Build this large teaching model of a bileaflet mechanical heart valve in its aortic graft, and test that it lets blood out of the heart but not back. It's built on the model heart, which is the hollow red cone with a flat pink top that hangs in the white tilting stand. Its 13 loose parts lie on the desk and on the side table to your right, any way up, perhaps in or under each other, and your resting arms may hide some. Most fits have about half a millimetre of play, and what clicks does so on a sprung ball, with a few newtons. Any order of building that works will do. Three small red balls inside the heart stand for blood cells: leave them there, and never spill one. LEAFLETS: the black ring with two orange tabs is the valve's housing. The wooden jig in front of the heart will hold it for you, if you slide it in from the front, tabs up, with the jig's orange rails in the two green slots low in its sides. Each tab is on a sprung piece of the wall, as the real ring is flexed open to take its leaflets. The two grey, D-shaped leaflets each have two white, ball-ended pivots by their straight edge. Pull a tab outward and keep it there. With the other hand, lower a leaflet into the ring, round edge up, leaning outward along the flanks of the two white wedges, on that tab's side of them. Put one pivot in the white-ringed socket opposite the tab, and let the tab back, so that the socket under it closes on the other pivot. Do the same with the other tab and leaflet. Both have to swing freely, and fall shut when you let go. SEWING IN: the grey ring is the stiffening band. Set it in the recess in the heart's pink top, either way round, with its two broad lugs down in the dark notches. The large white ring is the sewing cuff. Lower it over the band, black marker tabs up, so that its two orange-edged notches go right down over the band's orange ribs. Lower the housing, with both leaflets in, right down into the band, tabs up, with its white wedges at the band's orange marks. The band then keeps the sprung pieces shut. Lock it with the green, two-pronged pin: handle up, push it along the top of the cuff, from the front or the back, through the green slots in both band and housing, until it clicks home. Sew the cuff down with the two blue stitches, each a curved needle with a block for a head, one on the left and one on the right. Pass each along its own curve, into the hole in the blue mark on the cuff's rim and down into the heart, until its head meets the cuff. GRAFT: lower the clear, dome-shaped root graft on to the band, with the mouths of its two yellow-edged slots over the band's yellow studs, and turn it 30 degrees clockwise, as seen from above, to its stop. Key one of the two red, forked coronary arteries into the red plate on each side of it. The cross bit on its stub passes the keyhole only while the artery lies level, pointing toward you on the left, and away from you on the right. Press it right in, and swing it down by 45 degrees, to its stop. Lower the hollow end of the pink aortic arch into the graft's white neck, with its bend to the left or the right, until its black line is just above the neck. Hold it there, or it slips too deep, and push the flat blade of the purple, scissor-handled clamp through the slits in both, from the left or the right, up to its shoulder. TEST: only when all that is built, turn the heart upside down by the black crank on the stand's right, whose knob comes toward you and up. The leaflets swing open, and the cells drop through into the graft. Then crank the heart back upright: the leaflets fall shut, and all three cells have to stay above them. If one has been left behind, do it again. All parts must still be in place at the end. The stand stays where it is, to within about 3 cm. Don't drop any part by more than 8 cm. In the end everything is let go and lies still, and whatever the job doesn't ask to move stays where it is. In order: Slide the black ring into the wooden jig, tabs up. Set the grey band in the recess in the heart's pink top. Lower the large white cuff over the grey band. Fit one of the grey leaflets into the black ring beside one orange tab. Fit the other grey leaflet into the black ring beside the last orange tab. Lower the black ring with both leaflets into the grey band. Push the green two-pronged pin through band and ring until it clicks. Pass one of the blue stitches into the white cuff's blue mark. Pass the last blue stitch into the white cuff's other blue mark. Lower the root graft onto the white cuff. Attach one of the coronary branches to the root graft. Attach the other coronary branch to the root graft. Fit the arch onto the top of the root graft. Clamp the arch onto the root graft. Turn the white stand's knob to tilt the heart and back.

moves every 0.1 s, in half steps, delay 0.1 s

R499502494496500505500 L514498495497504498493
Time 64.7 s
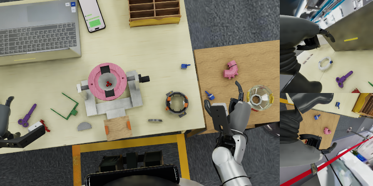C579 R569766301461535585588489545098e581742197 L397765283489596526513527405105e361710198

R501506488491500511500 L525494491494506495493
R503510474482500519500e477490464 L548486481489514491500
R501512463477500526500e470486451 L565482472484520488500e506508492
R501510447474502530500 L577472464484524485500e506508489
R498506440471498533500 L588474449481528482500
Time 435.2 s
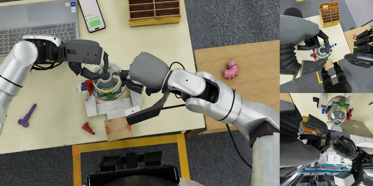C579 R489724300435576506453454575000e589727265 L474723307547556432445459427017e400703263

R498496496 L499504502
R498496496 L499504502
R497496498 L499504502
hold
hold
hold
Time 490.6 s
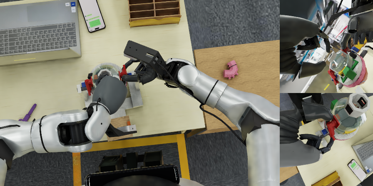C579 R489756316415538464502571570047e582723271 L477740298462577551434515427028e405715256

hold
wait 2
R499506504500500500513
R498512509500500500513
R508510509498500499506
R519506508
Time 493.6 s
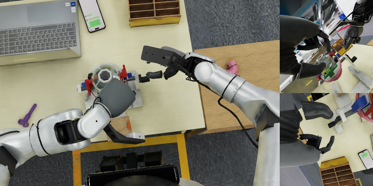C579 R511768324435570470508545589053e591718272 L489742290495593535432523430034e405722249

R585574511531480451500e514514483 L544488466474510446506
R595576508525484449500 L533478470479510446508
R602572506523482444500 L526470477482510445506
R609564507520482442500 L512462484486506443508
R613558508517484442500e511506489 L503458490489504443507
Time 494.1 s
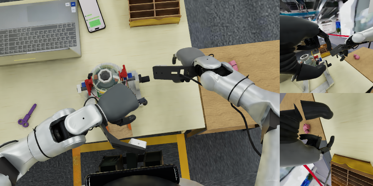C579 R535787327481597485505516599053e595718270 L499733283547587516442544432043e404729239

R618548509514486443500e512510484 L487456495494500442506
R618546501509490443500 L474454500497496442505
R610532500508490448500 L460462502502494448500
R600522502507492452500 L455468503506492454500
R583512501505494461500e507510488 L455478503506490464500
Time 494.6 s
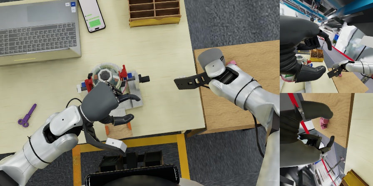C579 R564797329532595498497503600053e598718268 L494719283584551517472568432049e403735228

R567508499502496468500e506514482 L458486502507490472500
R546508493500498480500 L469494501505492481500
R532506495501498486500 L479498501501494488500
R518504496499500492500 L487500500501496496500
R505502497e501508493 L494502501
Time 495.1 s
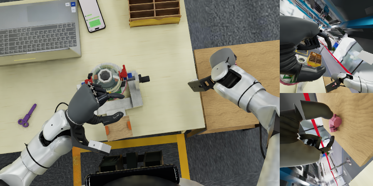C579 R577798330552585502494501600053e599719267 L486715283591532525491575434049e403737221

R500502497e501508493
R498504493
R499504494
R498504496
R501502498
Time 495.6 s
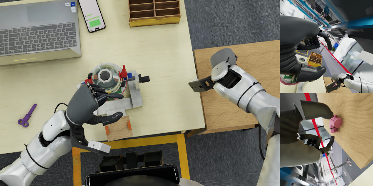C579 R578798329553585502495502600053e598720266 L486715283591532525492575434049e402737221

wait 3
R508512499500500500494
R516522500500500500494
R518528496500500500495
R515528497e490524484
R512524497e488526483
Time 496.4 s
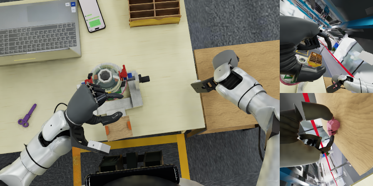C579 R581802329553585502494501600048e598721265 L486715284591532525492575434049e402737221

R508520493
R507514498500500500495
R506512499500500500494
R503508500
Re496510492
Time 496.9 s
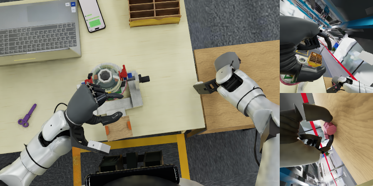C579 R584807329553585501495502600041e596725263 L486715284591532525492575434049e402737221

Re497510490
R497502498
hold
hold
hold
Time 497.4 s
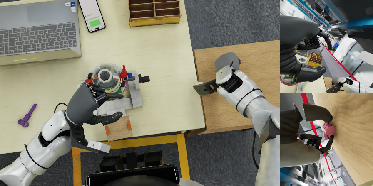C579 R584807328553585501494502600041e595726262 L486715284591532525492575434049e402737221

hold
R499498502500500500460
R500500500500500500460
R498500499500500500477
R498500499500500500478
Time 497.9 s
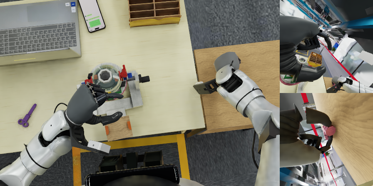C579 R583807329553585502494502600025e596726262 L486715284591532525492575434049e402737221

R498500499500500500478
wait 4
R501488498
R501474498
R503462502
R505458504
R503462505
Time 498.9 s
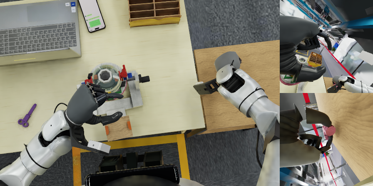C579 R583801328553585501494502600025e599724261 L486715284591532525492575434049e402737221

R503470505
R502484504e506502492
R502492504e501506493
hold
hold
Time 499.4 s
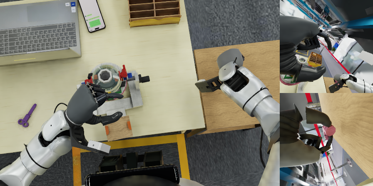C579 R584797329553585502495502600025e602723260 L486715284591532525492575434049e402737221

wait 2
R500494497492504507490 L501502498
R502488494486510512490 L503504500500502500500
R495478486477518523490 L506508499499504502500
R483474474468522534490 L507510498500504503500
R466470463464520543490 L510512497502506504500
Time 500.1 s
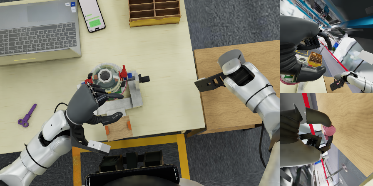C579 R582795324541590484502517599024e603722260 L486716283591533524491575434049e402737221

R452470455463516547490 L511514499502506504500
R438470446466512550490 L511514499501506506500
R430470440466510552490 L512516497501508506500
R425470434465508554490 L514522495502510507500
R422468434466508552490 L514524495501510508500
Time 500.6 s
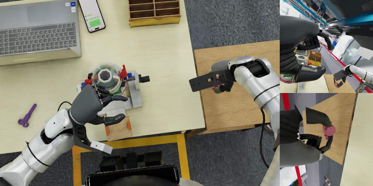C579 R565787310494586450498550587024e605721259 L488720283591537519484575436049e403736223

R420464430468506554490 L512526497501510508500
R419460429468506557490 L512528497501510508500
R422458431467506555490e507510478 L512528497503508510500
R422456434468508554490e506510479 L511526496503508510500e493490525
R433454440469510552490 L510526497501510508500e489488527
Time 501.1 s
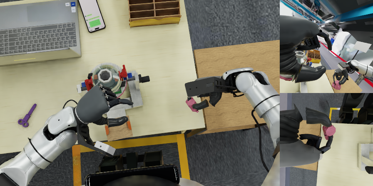C579 R543775293452553430471566570024e606726252 L491727281589543512473574439049e403735226

R436452442470510555490 L501526506503508510500
R440450450470514555490 L500524503503506510500
R442448454468516554490 L502522501501506508500
R449452465468518554490 L501522498501506508500
R454452471466520552490 L500520500501506508500e491488521
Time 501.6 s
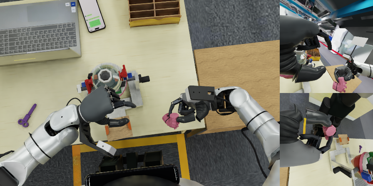C579 R527761280429502430446562556024e604732244 L492733281586550508464572441049e402733230

R461458482465522551490e477526464 L500520500502506507500e489486524
R463460486466524550490e472528465 L497516508502504507500
R465468496466526547490 L498514503502504507500
R467470500465526548490 L499514502501504506500
R471476508467526545490 L497514500
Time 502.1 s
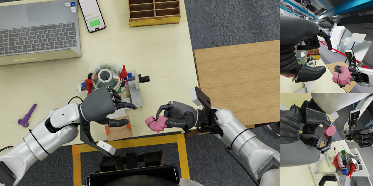C579 R518749278428448454431549553024e596740234 L492738281584554505457571444049e400731233

R471480511468524544490 L499512502502502504500
R475486513474520536490 L500510500e492490517
R477490513478516528490 L500506500500502503500e491488518
R484494510484510520490 L495504506
R488496506489506514490e459512475 L498504503500502503500
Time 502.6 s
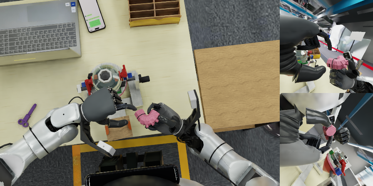C579 R512745281444419482426538556024e583745227 L492740281583556504455570445049e400730235

R493500505495504506490e470508479 L500506500
hold
hold
hold
hold
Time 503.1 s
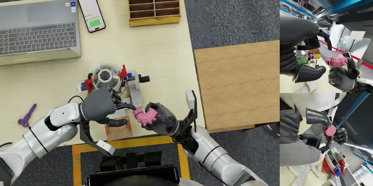C579 R510744281448416486426537556024e578747224 L491741281582557503454570445049e400730236

L513510500503500502500
L523518500503500505500
L527516501
L526514503503500502500
L523512500503500500495
L520508500501500498495
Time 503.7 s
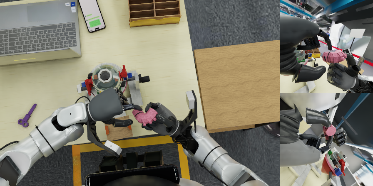C579 R510745282447416486426537556024e578747224 L496745281580560504451569447049e404731237

L511504499
L505500497
L501500498
hold
L501500498500500500460
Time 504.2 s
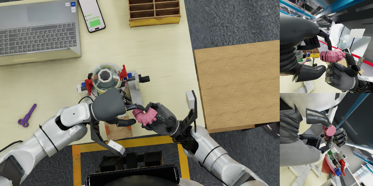C579 R510745282447416486426537556024e578747224 L498746281580559504451570447047e406731238

L501500498500500500460
L501502498500502500476
L502502497500502500477
L502502497500502500477
L502500497500502500477
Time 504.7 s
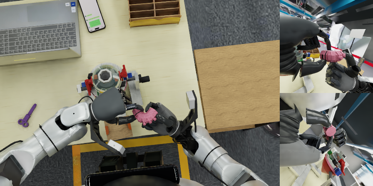C579 R511745282448416486426537556023e578747224 L498746282581559505452570447026e406731238

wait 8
R498500499500500500518
R498500499500500500518
R498498499500500500514
hold
hold
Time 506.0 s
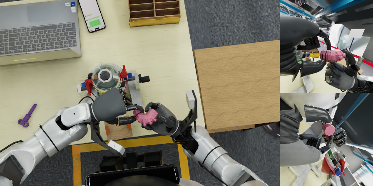C579 R510744282448416486426537557035e578747224 L498746281580559504451570447025e406731238

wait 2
R499502502
R498502503
R499508504
R502514507
R504520508e478504503
R504522511e475504503
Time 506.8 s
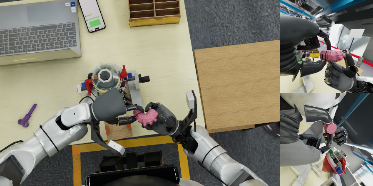C579 R511747282448416486426537556036e577747225 L498746281581559504451570447025e406731238

R509530515
R510534516
R508528516
R505520514
R504510508
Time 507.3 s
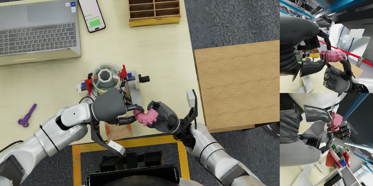C579 R512754284448416486426537556036e572747229 L498746281581559504451570447025e406731238

R501502506e488502499
Re491502495
hold
hold
hold
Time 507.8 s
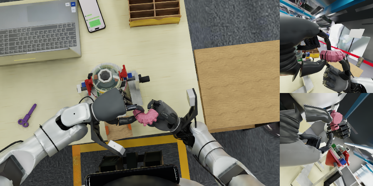C579 R513755285448416486426537556036e572747230 L498746281581559504451570447025e406731237

R506496502508498493500 L498500499497498500490
R511492506515496487500 L496498499496496499490
R522486514531496473506 L491498495490494497490
R528482519541494464506 L489498494485494496490
R539478525546494460507 L485498493484492495490
R540480524551494458505 L482496494479490494490
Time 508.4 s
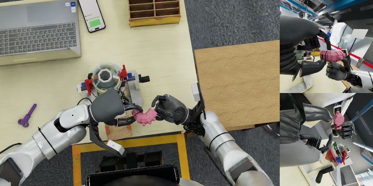C579 R517753287432435465431538562040e579745234 L497744281582557502455567440025e404732235

R543482523551494458506 L476496491475490493490
R546482523551494458505 L473494492472490493490
R550484524552496460507 L471496495471490492490
R551484525552496460506 L470496497471492492490
R553482526551496458505 L467496497469492494490
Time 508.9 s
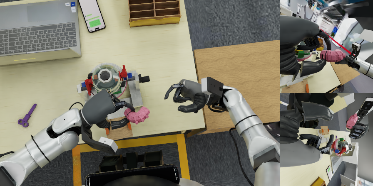C579 R527750292419486442441532575047e595738242 L491742280586550497466553423025e399733230

R556480526552496460500 L467496500469492494490
R560480527553496458500 L465496503471494492490
R562480528552496460500 L463494504471496492490
R520480526544498476500 L463494509469496491490
R477482523536498490500 L461492510470498489490
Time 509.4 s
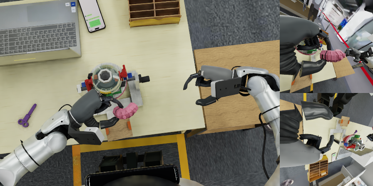C579 R541746298426541446447515584049e607728246 L483739282591541489474532409025e393732225

R422484512523500510500 L462490513472500491490
R383482507513502528500 L462488516475500490490
R367476498508502535500e428538517 L465486518477500490490
R371470496505504532500e428532517 L468484518480502490490
R378458496505504532500 L471482518485502490490
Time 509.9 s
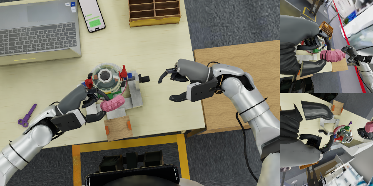C579 R518742301419537455450493586049e596734249 L474735286595526480477512404025e389730224

R378450493504504534500 L474484517488502493490
R392448492502504530500 L478488516489502494490
R403448490502504527500 L479488514492502494490
R425454492503504522500 L483490512494502495490
R441458492501504518500e458504505 L487492510495500496490
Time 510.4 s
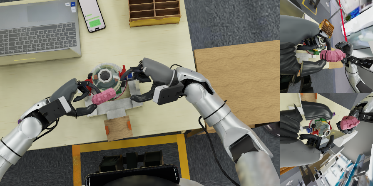C579 R489728299409514460458477588049e576740251 L468730290596516476475504403025e386728226

R461470495499504512500e475500506 L489494507497500498490
R472480496499500507500 L492498504497502498490
R486486499 L495500503
R494494501
hold
